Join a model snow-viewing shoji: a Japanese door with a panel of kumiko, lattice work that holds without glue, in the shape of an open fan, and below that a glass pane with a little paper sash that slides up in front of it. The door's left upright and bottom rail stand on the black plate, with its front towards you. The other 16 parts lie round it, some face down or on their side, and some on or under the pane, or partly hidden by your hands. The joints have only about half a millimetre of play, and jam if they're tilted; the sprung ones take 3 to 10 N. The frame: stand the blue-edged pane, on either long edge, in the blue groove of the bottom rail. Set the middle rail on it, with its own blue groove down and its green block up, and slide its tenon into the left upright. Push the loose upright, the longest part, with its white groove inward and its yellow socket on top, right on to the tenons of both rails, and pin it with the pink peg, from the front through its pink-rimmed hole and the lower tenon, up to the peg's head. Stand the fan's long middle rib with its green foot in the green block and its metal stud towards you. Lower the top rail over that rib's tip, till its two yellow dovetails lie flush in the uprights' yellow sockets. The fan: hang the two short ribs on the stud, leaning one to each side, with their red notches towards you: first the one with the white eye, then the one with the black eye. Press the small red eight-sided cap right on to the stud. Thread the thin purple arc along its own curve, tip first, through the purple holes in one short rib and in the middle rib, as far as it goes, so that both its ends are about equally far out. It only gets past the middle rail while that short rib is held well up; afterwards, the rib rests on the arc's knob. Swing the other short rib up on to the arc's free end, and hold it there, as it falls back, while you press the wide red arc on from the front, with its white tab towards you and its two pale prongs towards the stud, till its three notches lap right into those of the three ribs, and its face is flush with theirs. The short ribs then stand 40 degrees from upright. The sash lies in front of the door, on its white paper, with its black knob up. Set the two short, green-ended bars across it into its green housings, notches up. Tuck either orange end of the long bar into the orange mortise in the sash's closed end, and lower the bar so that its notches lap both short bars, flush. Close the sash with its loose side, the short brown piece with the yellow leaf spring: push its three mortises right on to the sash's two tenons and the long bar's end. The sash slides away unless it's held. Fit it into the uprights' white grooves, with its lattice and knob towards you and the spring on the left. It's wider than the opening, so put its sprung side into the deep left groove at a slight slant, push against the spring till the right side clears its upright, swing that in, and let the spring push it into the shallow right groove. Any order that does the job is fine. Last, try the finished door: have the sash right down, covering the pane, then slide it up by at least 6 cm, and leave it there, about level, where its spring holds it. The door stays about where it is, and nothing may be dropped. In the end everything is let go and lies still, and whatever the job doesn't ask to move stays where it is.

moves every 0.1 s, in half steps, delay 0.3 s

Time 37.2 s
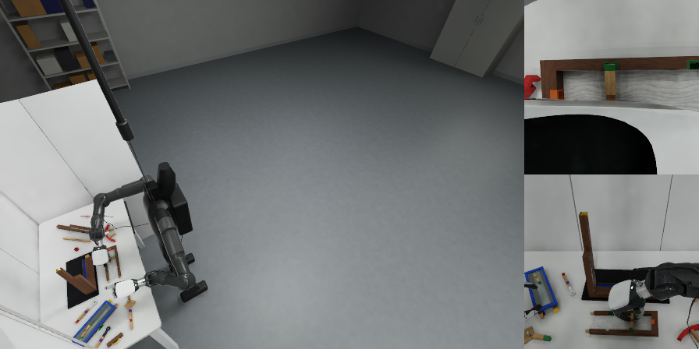C546 R236916450505591540539535415008e223848524 L279883392412544515456432441043e387872395

R502506504
R502506504
R502506504
R502504504
R503504502
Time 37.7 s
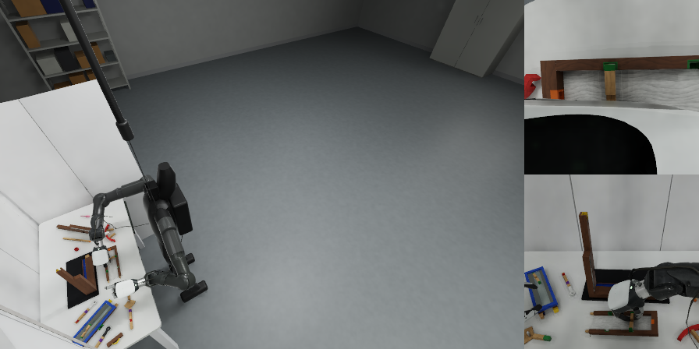C546 R236917450505591541539536415008e223847523 L279883392412544515456432441043e387872395

R502502504
R502502504
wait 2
R501508498
R502514497
R503518495
R503518492
R502514497494500501495
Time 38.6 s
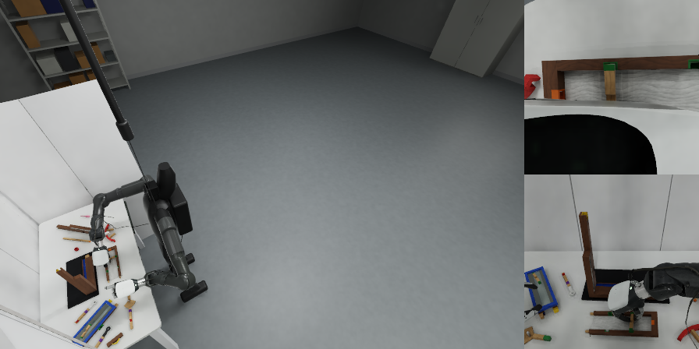C546 R237918450505591542539536415008e223848522 L279883392412544515456432441043e387872395

R499512502491502499495e495500514
R498508503488504497495e493500522
R493504503488504497495
R492500502485504497495
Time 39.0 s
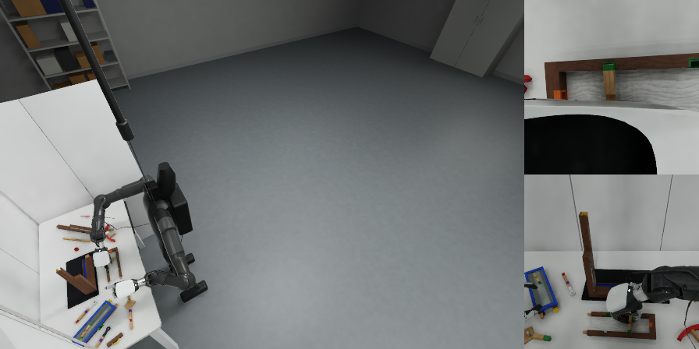C546 R238920448506592538540533414009e224850523 L279883392412544515456432441043e387872395

R489500498485506497495
R488496497483506496495
R489494495479506495495
R487492494477508494495
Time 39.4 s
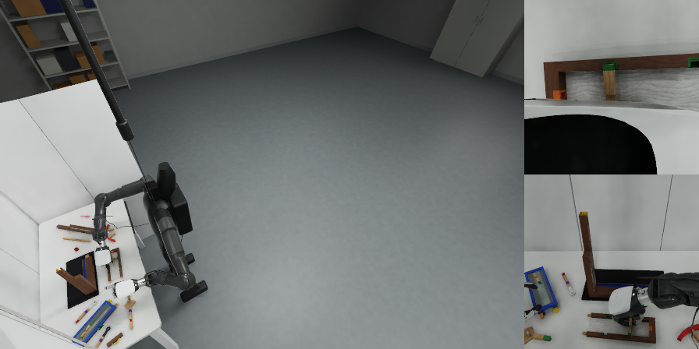C546 R239922450510594532540526412009e223851527 L279883392412544515456432441043e387872395

R487490494477508494495
R487490494479508495495
R487490494479508495495e499510531
R481488492485506497495
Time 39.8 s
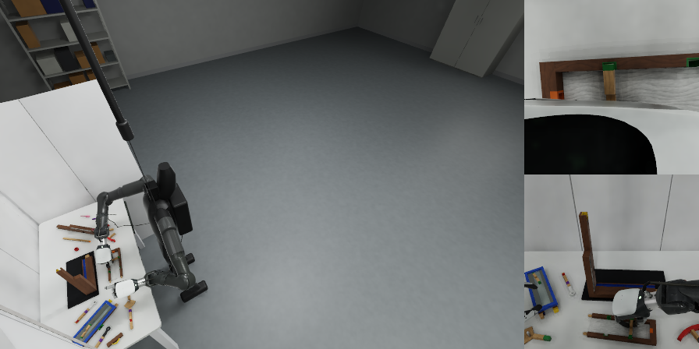C546 R239923450514597522539515409009e222855532 L279883392412544515456432441044e387872395

R475486490493504500495
R478488490494504501495
R481486489494504501495
R482486490496504502495
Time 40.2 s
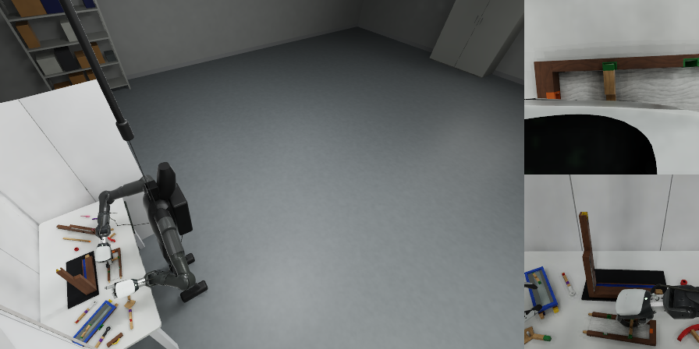C546 R238923450518597514537507407009e222856536 L279883392412544515456432441044e387872395

R484486492495504504495
R484488492496504502495
R484488492
R488488492
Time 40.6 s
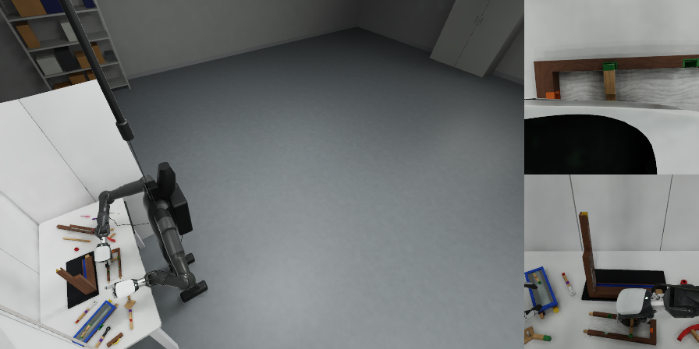C546 R238923450518597514537507407009e222856536 L279883392412544515456432441044e387872395

R492490494
R496492495
R498494496
R499496497
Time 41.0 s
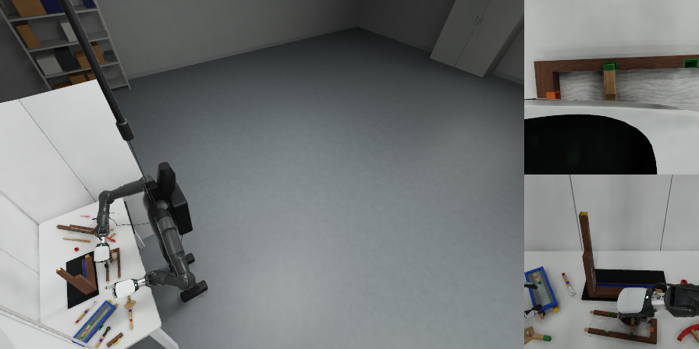C546 R236923450518597514536507407009e222856536 L279883392412544515456432441044e387872395

hold
hold
hold
hold
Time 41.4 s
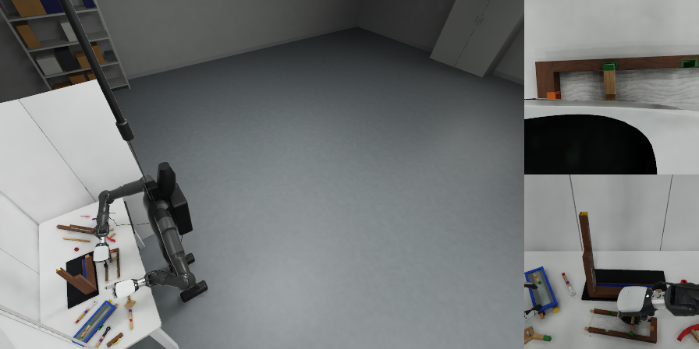C546 R236922450518598513535506407009e222856536 L279883392412544515456432441044e387872395

R503502499498496503495
R504504501500492507495
R506504502502490508495
R505504503503490507495
R505504503501490506495
R505506503500490507495
R504508505500498507495
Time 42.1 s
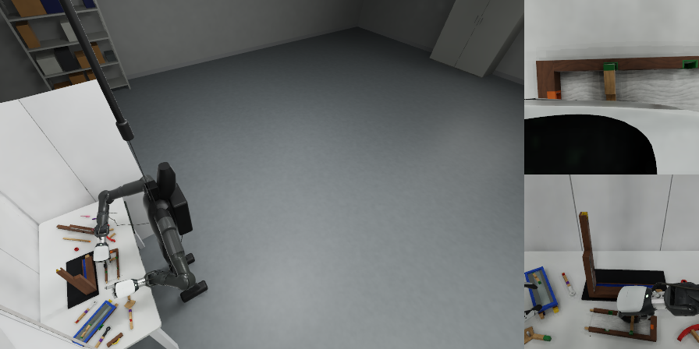C546 R235921449512598513539507408009e222855536 L279883392412544515456432441044e387872395

R501510506501506506495e500500500
R507510504501508506495e501502498
R509510504501506506495
R507508504501498506495
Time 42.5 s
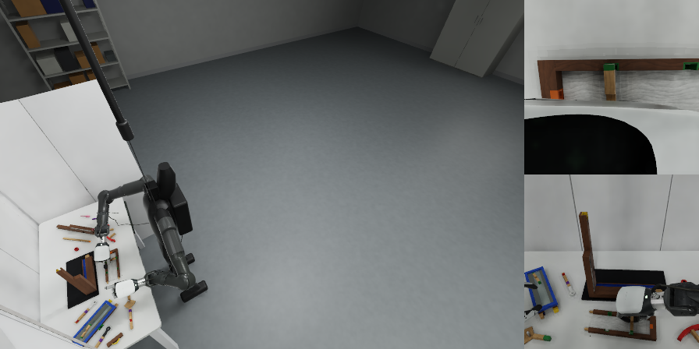C546 R235921449508599511539507408009e222855536 L279883392412544515456432441044e387872395

R502508508501492506495
R502510508501490506495
R502510508501490506495
R502510508499498504495
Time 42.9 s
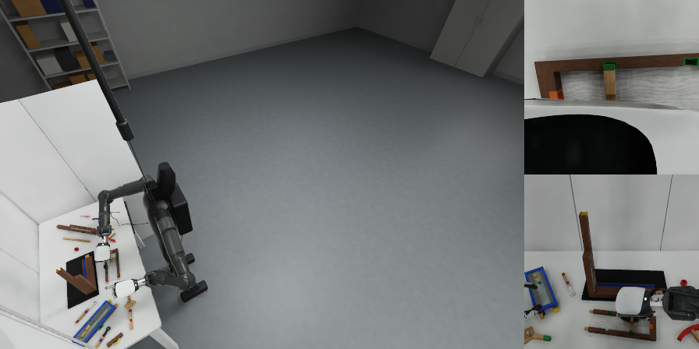C546 R235921449504599510538508408009e222855536 L279883392412544515456432441044e387872395

R502512508499506504495
R507510504498508503495
R511512505499506502495
R510514507496502499495
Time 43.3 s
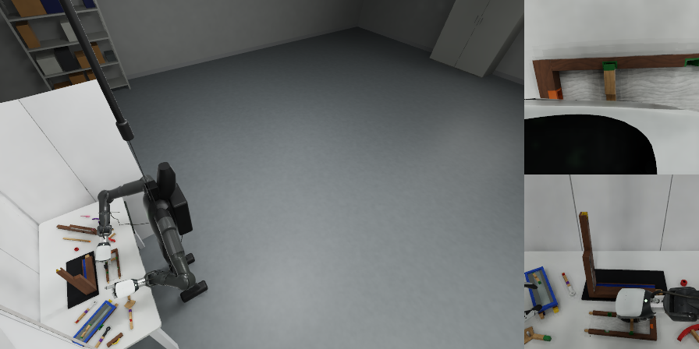C546 R235921449500600508539507408009e222855536 L279883392412544515456432441044e387872395

R505516511494498498495
R504516512492496497495
R502514511494496498495
R502520511
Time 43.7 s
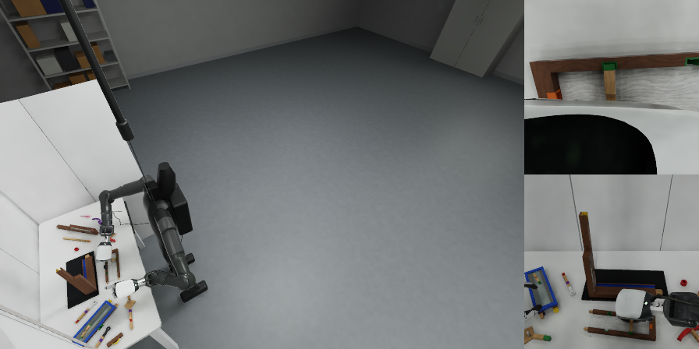C546 R236922449499600503537503407009e222857538 L279883392412544515456432441044e387872395

R503524509e508524510
R503522509e507522507
R502520511
R503518509
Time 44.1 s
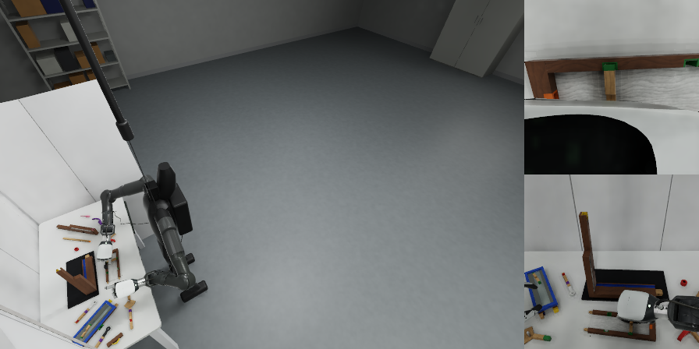C546 R236922448499600498539498408009e223859540 L279883392412544515456432441044e387872395

R503518509
R502518511
R503516509
R502514508
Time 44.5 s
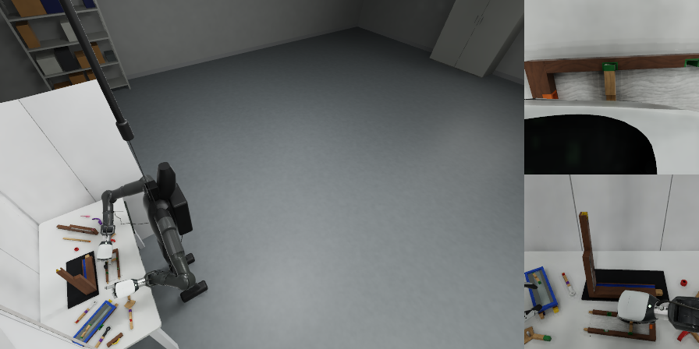C546 R236922448500600498539498408009e223860541 L279883392412544515456432441044e387872395

R502512508
R503510507
R503508507
R503508507
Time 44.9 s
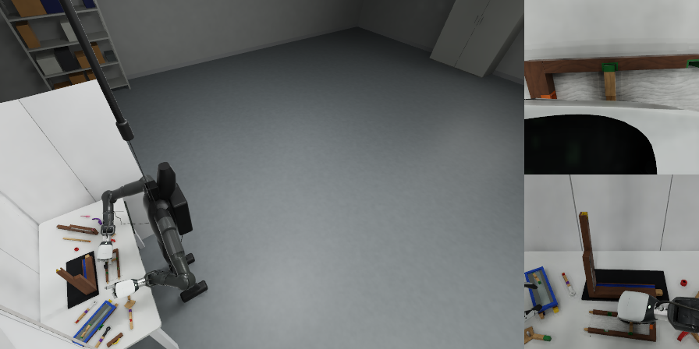C546 R236923449499600498539499408009e223861541 L279883392412544515456432441044e387872395

R503508507
R503508507
R503508507
R503508507
R503508507
R504508505
R504508505
R503506507
R501506506
R503508507503500499514
R504506505503500499505
R502506504
R502504504
R502504504
R502504504
R502496501500500500516
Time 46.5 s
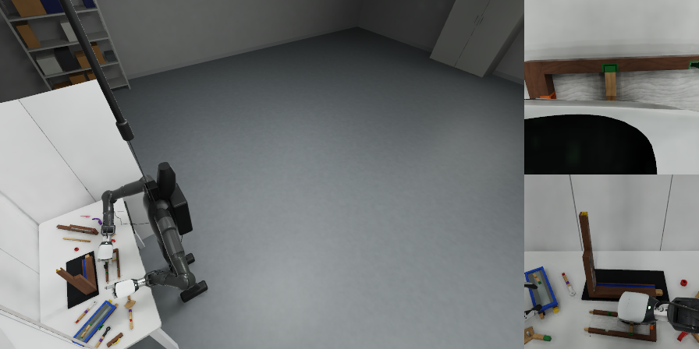C546 R236923449499600499539500408010e223861541 L279883392412544515456432441044e387872395

R500486500497500501516
R500488500497500501510
R496490499499500502505
R495480497
R498468496
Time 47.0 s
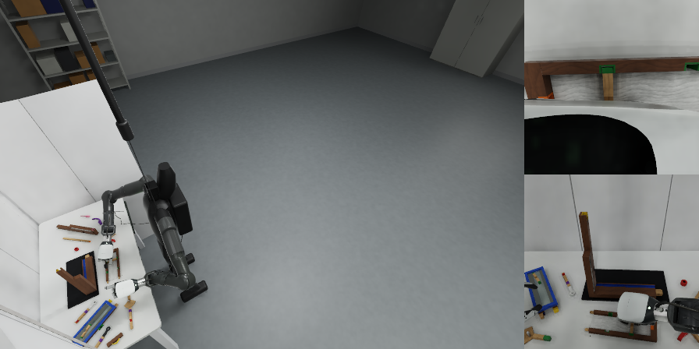C546 R236923449499600499539500408018e223861541 L279883392412544515456432441044e387872395

R498446496
R498426489
R496432481490498501500
R494448477488498499500
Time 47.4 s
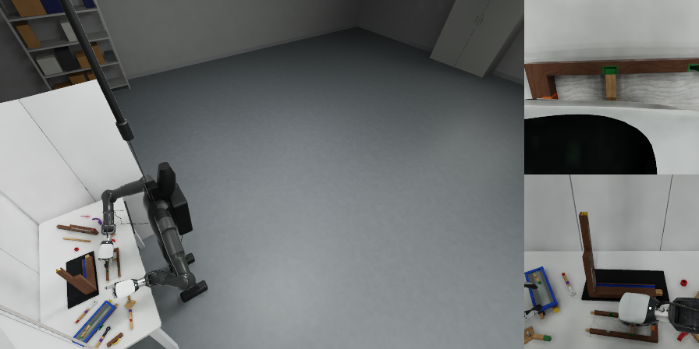C546 R237923452499600503538503408019e223859542 L279883392412544515456432441044e387872395

R495466479491500499500
R496470481490500501500
R497470479490500501500
R497470479490500501500
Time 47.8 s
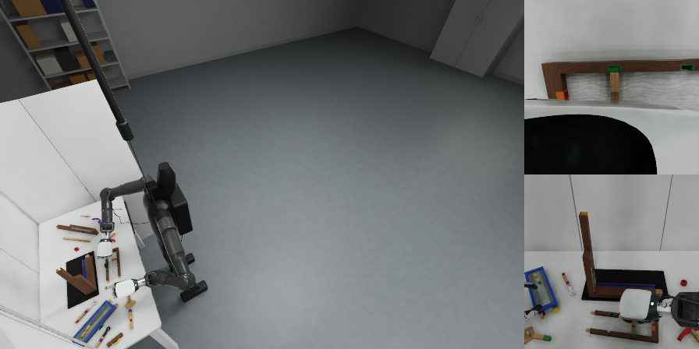C546 R237918452500600503539503408019e222856543 L279883392412544515456432441044e387872395

R497474483492500502500
R498484489
R501492496
R498496499
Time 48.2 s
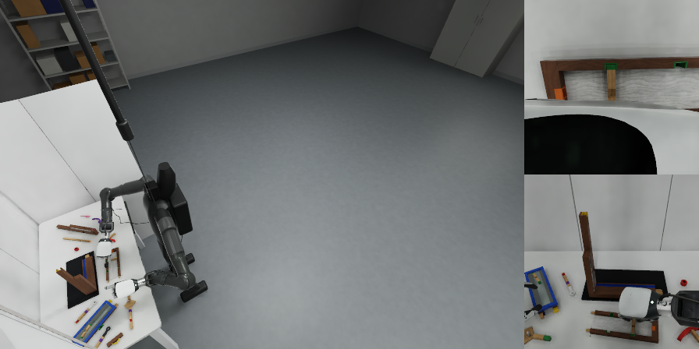C546 R236915450500600500539500408019e221856542 L279883392412544515456432441044e387872395

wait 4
R510482499494502491506 L483512493491506499500
R522464500489504481506 L467524485481512497500
R525462502483508474508 L460530466472514495500
R525472505482508473507 L463524451466516496500e464500485
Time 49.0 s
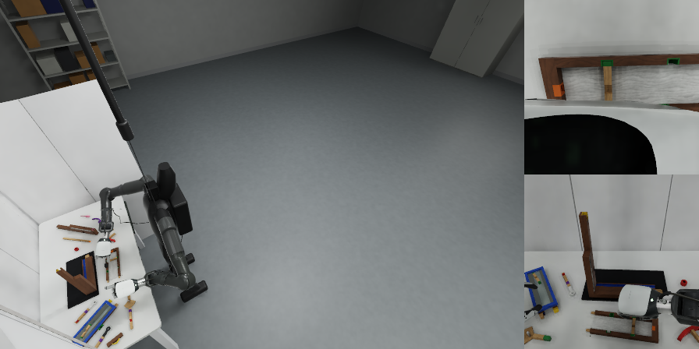C546 R237913450501600498539498408020e221855544 L278884392412545516455431443044e386872395

R522482510483510472509 L473520441465514495496e470494484
R518484510481512471507 L480518436467512495500
R510484509481514471508e520548545 L488512439467514492495
R508484513482514473507e525552546 L490506443465516491500
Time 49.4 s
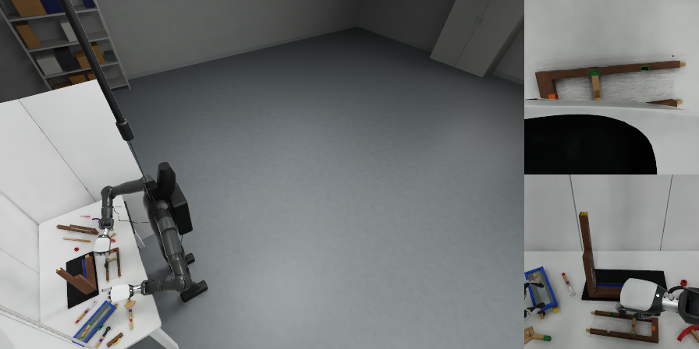C546 R241905449518597485532480408026e222858549 L272890386416551516447423464044e381871392

R504484515480514472507 L492502444465514488500
R502484518480514472506 L492500444466512487500
R494486520482518473508 L493498449467512485494
R490486522481518475507 L492498454468510483494
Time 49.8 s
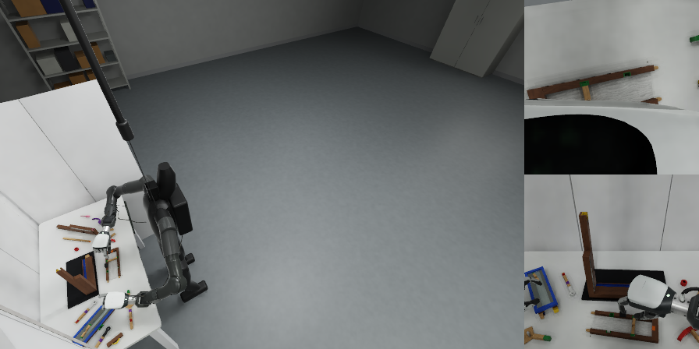C546 R243900450533589469519461410031e226865557 L270894377421560513438422487043e375868389

R485486526480520477507 L490500457469508482494
R481488528482520476506e538544547 L489504459467508480500
R476490532482522476507e542546548 L485504461467508480495
R474488535481522478507 L484502460467506480500e464454478
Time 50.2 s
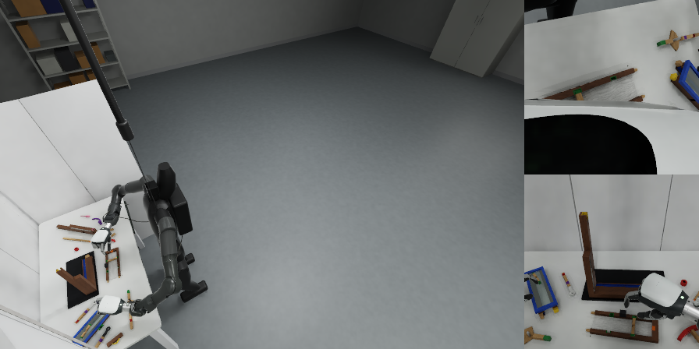C546 R240895454541577452501446416035e230871565 L269895370430571506429430509035e370862385

R472490541480524479507 L477502463470502480500e461452479
R465492544482526480506 L474498460467502480500
R464496550483526482507 L467494459466500482494
R461496554483526482507e552532547 L465494455466498482494
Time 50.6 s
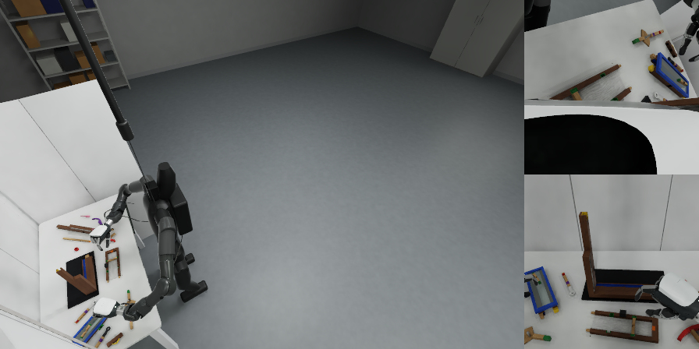C546 R235891459543563435481436425039e237878573 L267901365443582494420446525031e365857382

R460496560485528483506e560534547 L464498457466496482495
R459498564482528483500 L459496458468496483500
R462498566484528484500 L455494460470494484500e447470493
R461502568487528487500 L453492459471492483500e443470495
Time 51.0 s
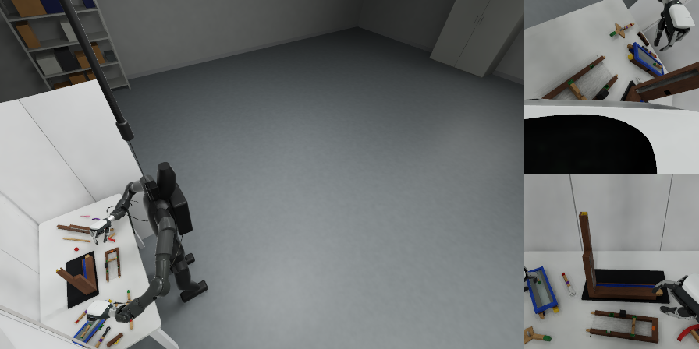C546 R226888469535550421462431439042e245882581 L263902356455586474413465535024e358851380

R475502548491520492500 L461486472478496490500
R478504548491518492500e546520524 L459484472481494492500
R473502559490522491500e554522527 L461496464479490488500
R477504552491520492500 L467498470482492488500
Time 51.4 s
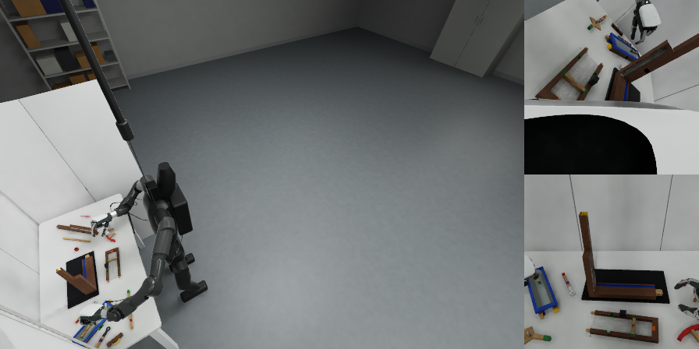C546 R219887480524539411447428454043e254885589 L257904349468585458408483536023e350848379

R481504553493520493500 L467504478487494491500
R481500553493518493500 L472512477488494492500
R481502550493518493500 L478520478491494492500
R485504540496514495500e541516511 L481518485494496494500e461498508
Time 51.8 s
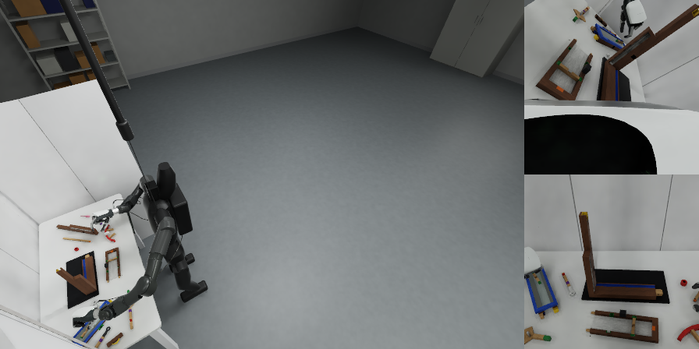C546 R214886490513533406440428466043e261887593 L252904344477582447405494532023e343847380

R490502532498510496500e539518507 L487508494e475492505
R493502529496510495500 L491496496
R496502524497508498500 L492488497
R498504518497506498500 L495490497
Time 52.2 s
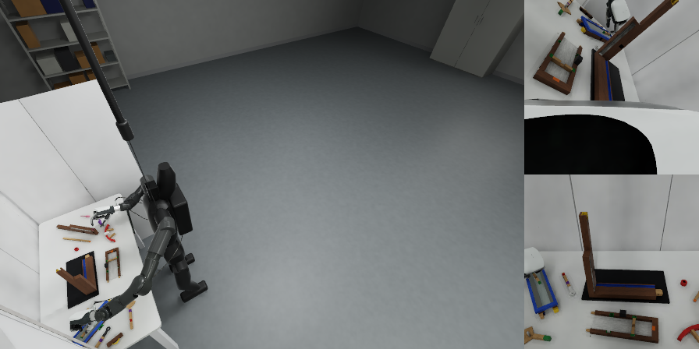C546 R210885498504529404435429475043e266888596 L250910340484581443404502529022e337848381

R497504515497506498500 L497494498
R497504515498504496500e526514498 L498494496
R498504513498504496500e527516496 L498496496
R497504515499506497500
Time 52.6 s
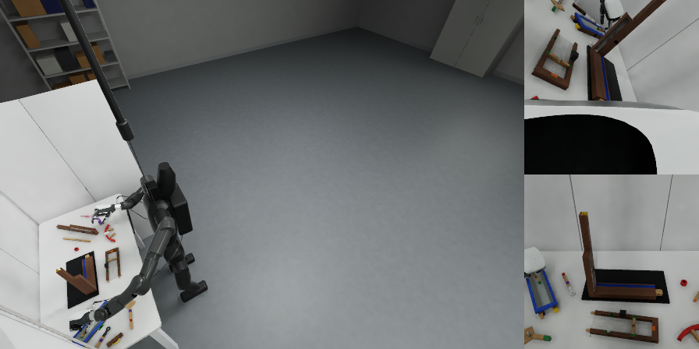C546 R209884502500527404434428480043e270890597 L249908340483580442404501529022e336847381

R502504508
R502504504
R503506499e511508495
R503506499e511508495
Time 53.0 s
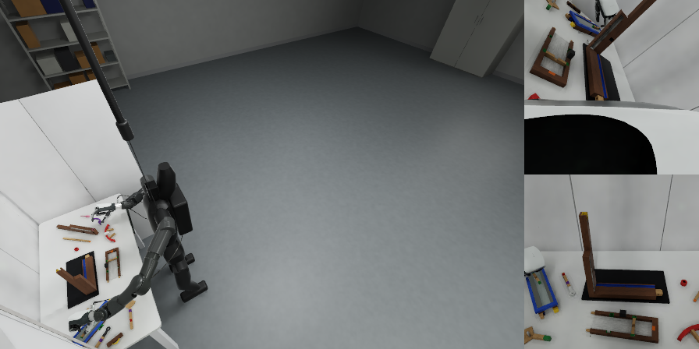C546 R208884504497526404432429483043e273891597 L249908340483580442404500529022e336847381

R503506499
R503504499
R503504499
R503504499
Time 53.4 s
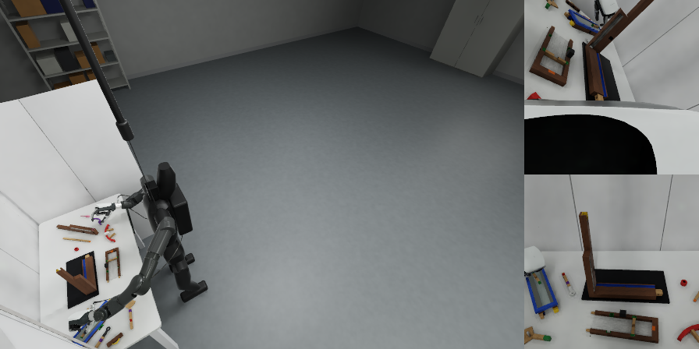C546 R208884504496527404432429483043e274892597 L249908340483580442404500529022e336847381

hold
hold
hold
hold
L499514497
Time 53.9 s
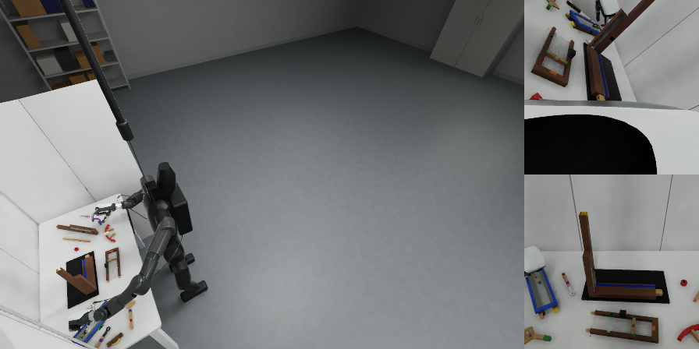C546 R208885504497527404432429482043e274892597 L249908340483580442404500529022e335848381

L498526496
L499532497
L500534500
L503532499
L503528499
L503524502
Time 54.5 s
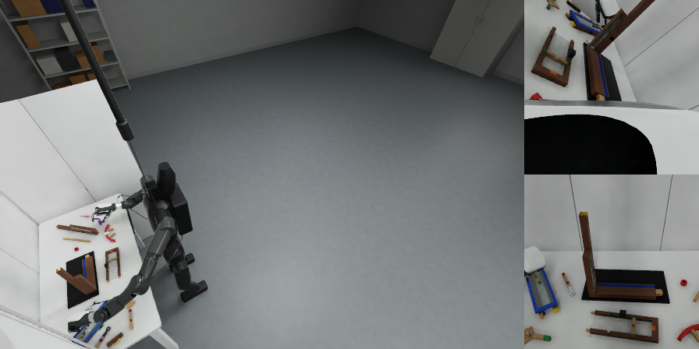C546 R208885504497527404432429482043e274892597 L248910338482579442404498528022e333850382

L504524501
L503524499
L504522498
L503516502
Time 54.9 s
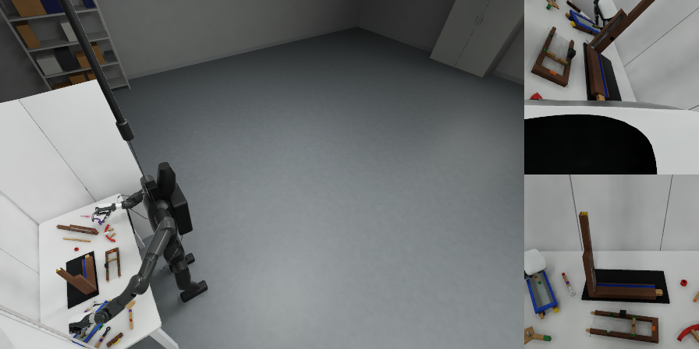C546 R208885504497527404432429482043e274892597 L247913338481579442404498528022e331852384

L503512502
L503510502
L503508502
L505508503501502498480
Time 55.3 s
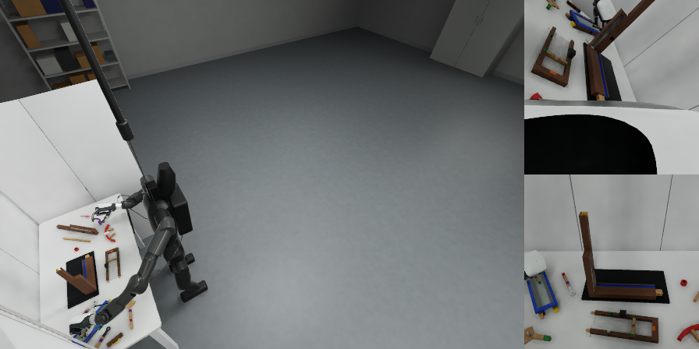C546 R208885504497527404432429482043e274892597 L247915337482579442404498528022e329854385

L505508503501502498480
L504506501499500497495
L504506501499500497495
L503504499500500500495
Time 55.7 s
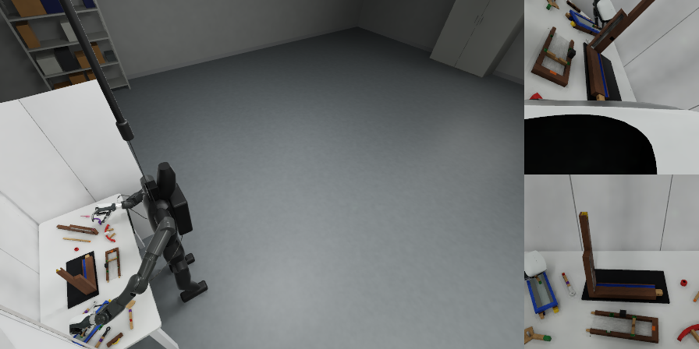C546 R208885504497527404432429482043e274892597 L247915338481579442404498529009e329854385

L503504499
L504504501
L503504502
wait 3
L504486498
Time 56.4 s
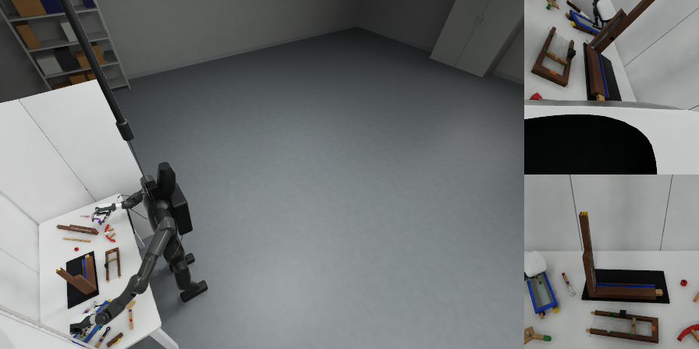C546 R208885504497527404432429482043e274892597 L247915338481579442404498529009e330854385

L504470498
L510440507501504496495
L514414514499508494495
L528418526497514493495
L541436532496518492495
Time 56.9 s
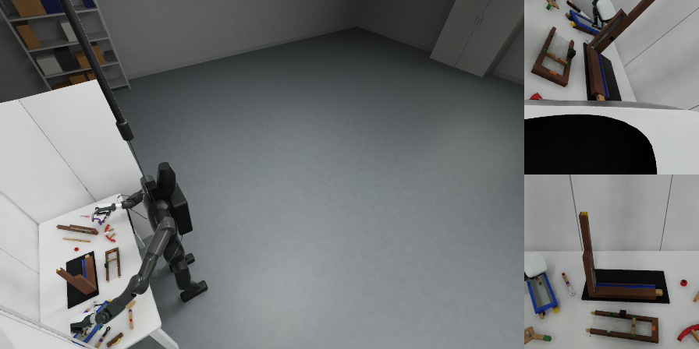C546 R208885504497527404432429482043e274892597 L249915340484581443405502530009e333850383

L550458536496518488495
L555468540496516488495e551436486
L554468541497514491495e547436491
L544458539496512492495
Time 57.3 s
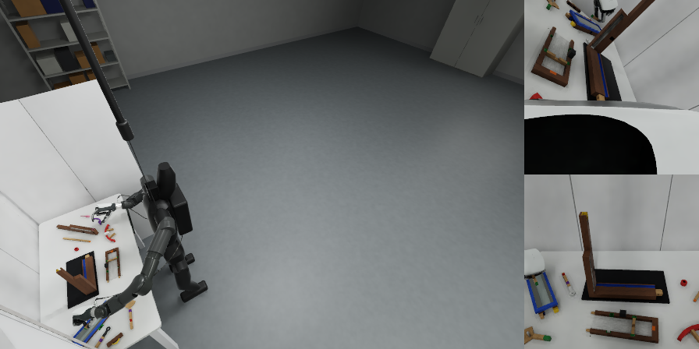C546 R208885504497527404432429482043e274892597 L256906348485582445409510540009e342840379

L533454544494510494495
L526456554494510494495
L525462560496512495495
L502468564496514495495
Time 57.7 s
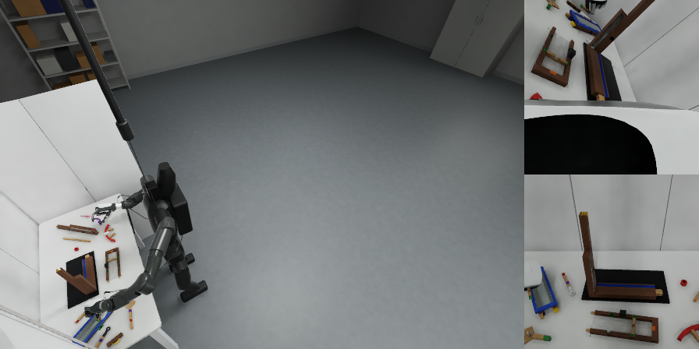C546 R208885504497527404432429482043e274892597 L267905358489583445415520548009e350831377

L482472565496514495495
L468474572495516497495e466470504
L471478553498512499495e469472503
L458480551499514502495
